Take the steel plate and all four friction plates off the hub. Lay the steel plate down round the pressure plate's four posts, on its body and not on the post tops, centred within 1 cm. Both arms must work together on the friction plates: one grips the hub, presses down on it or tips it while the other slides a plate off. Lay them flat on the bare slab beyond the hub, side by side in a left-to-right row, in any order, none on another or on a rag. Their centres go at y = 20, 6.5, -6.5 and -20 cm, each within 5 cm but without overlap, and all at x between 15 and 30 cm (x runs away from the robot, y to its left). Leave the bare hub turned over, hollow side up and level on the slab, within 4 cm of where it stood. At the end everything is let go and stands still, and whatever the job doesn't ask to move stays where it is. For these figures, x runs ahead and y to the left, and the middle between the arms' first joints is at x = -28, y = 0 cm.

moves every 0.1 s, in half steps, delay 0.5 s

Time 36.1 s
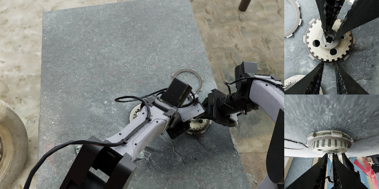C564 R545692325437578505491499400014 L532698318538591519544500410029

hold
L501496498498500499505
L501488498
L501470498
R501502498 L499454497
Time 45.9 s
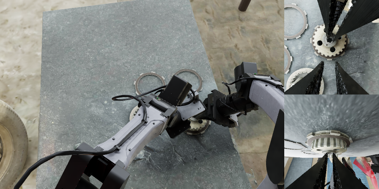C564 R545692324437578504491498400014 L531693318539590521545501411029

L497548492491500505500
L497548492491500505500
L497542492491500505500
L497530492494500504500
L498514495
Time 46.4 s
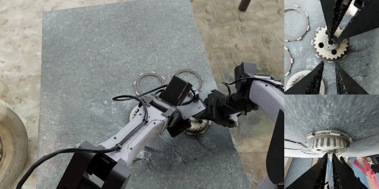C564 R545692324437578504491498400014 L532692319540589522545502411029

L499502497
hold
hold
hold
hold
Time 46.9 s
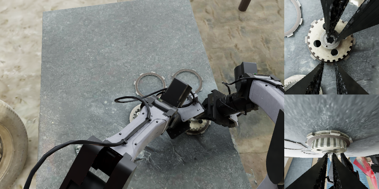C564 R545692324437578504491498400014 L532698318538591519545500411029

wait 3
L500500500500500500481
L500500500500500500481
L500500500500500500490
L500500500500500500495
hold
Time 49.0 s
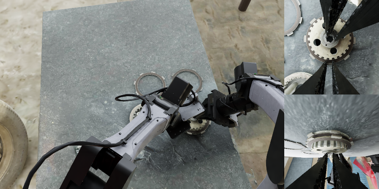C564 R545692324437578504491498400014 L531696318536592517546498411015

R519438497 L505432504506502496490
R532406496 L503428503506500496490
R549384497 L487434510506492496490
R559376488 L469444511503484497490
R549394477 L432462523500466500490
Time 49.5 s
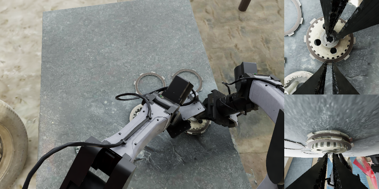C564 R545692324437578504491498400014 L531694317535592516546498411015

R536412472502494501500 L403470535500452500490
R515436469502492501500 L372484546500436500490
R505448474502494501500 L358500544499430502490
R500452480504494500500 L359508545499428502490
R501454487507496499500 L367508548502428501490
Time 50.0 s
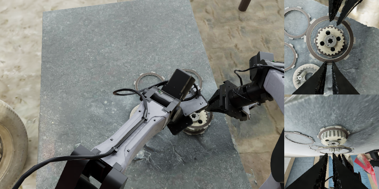C564 R555679327437578505488497401014 L528683319536591521552499414015

R502454490507498499500 L367504552504426500490
R501454492508498497500 L364500553507426499490
R502458494508498497500 L370506551509430499490
R502470494507498499500 L375512549509436499490
R502488496 L398536541508452501490
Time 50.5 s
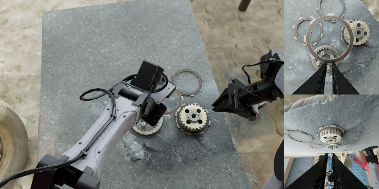C564 R556677324436577502490495401014 L505682325525592530580498440015

R502502496 L417556537508468501490
R498504499 L440576529506482502490
R500504500 L454586526504490502490
R499504502 L469588522504494502490
R499504502 L478584517
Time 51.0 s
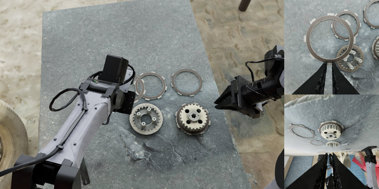C564 R556671323437578505491499400014 L481683333510592538597499477015

R499504502 L484568513
R499504502 L487554516
R500504500 L486544513
R500504500 L485542509
R499504502 L485542505
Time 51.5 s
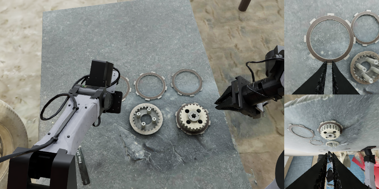C564 R556671323437578504492499400014 L475693334507591540599499485015

R499504502 L486542503
R500504500 L484542502
R500504500 L485536500
R499504502 L491520501
R500504500 L496504505
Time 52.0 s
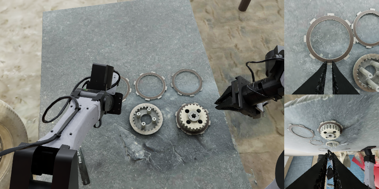C564 R556671323437578504492499400014 L475694336508590543599499485015

R499504502 L500496504
R500504500
R500504500
hold
hold
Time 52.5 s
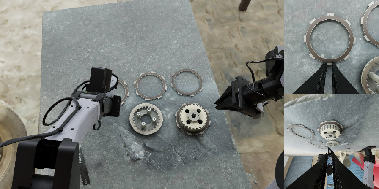C564 R556671323437578504492499400014 L473700336507591541599499486015

hold
hold
hold
hold
hold
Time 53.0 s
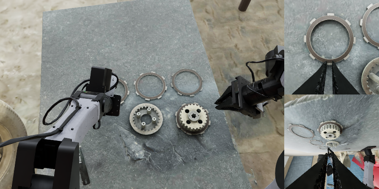C564 R556671323437578504492499400014 L473700336506591542599500486015

hold
L501500498497500501516
L501498498497500501516
L501486498498500499512
L499474497
R493508501 L505438498500504500500
R486516503 L513402499502506501500
R468534504 L538378497505520498500
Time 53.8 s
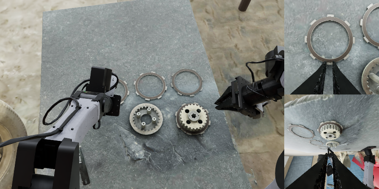C564 R556671323437578505492499400014 L473700336506591542599500486029

R456546507 L559364490508530497500
R443556511 L591394469506548496500
R443556517 L613430454503560497500
R454550522504506500500 L626462443500568496500
R466542525506506500500 L630476440499572493500
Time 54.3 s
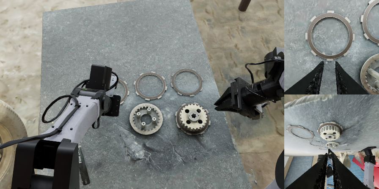C564 R555674323437578504492498400014 L473695335506592538599501484029

R482528523506506502500 L630480440499574491500
R491520520506506502500 L629480437499576491500
R494516515504504502500 L629484437499576491500
R495516511 L629486437499574493500
R496516509 L618494448497562492500
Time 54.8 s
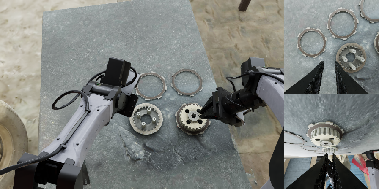C564 R546686321438578501493496400014 L492685330516592536588503452029

R495516507 L608502461497552492500
R495512507 L584518475495534491500
R495508507 L566528482495520491500
R496504505 L551520493495510491500
R496504505 L545510502498506488500
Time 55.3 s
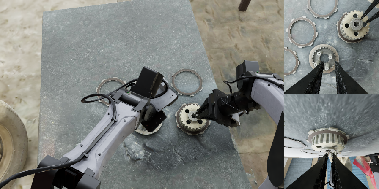C564 R546691323438578503491498400014 L515684319531592526558503419029

R497504503 L537500505500504489500
R495504502 L533492505501504487500
R495504502 L530488506501502487500
R497504503 L528490505500502489500
R499504502 L527490503498502488500
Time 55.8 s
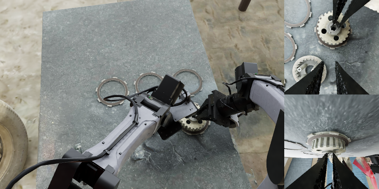C564 R545692323438578504491498400014 L524691315532593519547502412029

L525490502498502488500
L524490504499502491500
L518492503499502493500
L512494503
L504498500
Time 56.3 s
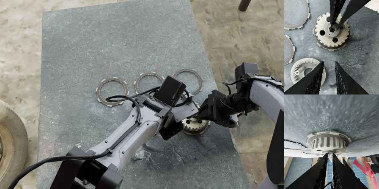C564 R545692324437578505491499400014 L525691315533592519546502411029

hold
hold
hold
hold
hold
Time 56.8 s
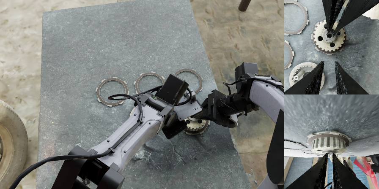C564 R545692324437577505491498400014 L528690316538591518545500410029

hold
hold
L496502498
hold
L496502498
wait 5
L500506500
L501512503
L508524506
L513534510
L518536514
L523532518506500496500
L522522520509500495500
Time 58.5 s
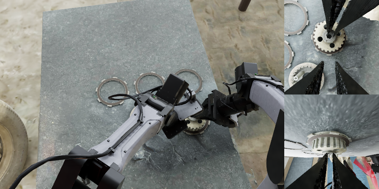C564 R545692324437577505490498400014 L528690316538591518545499411029

L521516518509500495500
L514510513508500497500
L511508509507500499500
L508506506505500498500
L507506505
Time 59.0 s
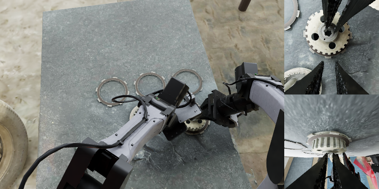C564 R545692324437577505490498400014 L530698316536592516545497411029

L505506504
L505508504
L505508504
L504508502
L500506500
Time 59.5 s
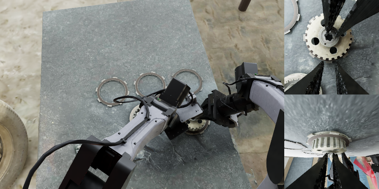C564 R545692324437577505490498400014 L531699317537591517545498411029

L499506497
L495506496
L495506496
L496502498
L494502498
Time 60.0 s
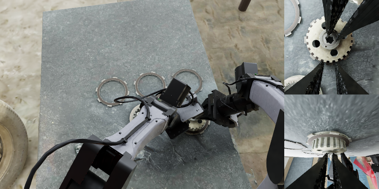C564 R545692324437577505490498400014 L532699318538590518545499411029

L494502498
L494502498
L497502497
L497502497
L497502497
L497502497
L497502497
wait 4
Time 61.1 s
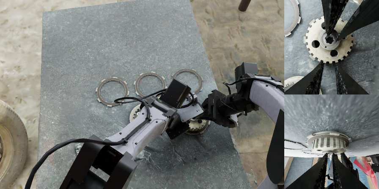C564 R545692324437577505490498400014 L531699318537591519546500411029

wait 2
L499492497
L499486497
L497468497499496502500
L493448495500492500500
L483430489500478500500
L477412484503466499500
L480404485507460494500
L486410487509460493500
L504442491509470493500
L517472492507478494500
L522484499507488494500
L524480510509492493500
L521472522512494492500
